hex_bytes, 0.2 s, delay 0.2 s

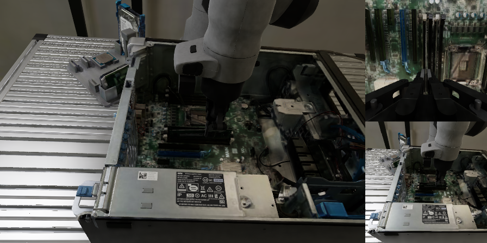R 92 396 357, 0 100 0, 0 0 100, 2. Camera 465, 6 72 69, 100 -8 0

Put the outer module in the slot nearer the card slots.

800806803800800800FE8
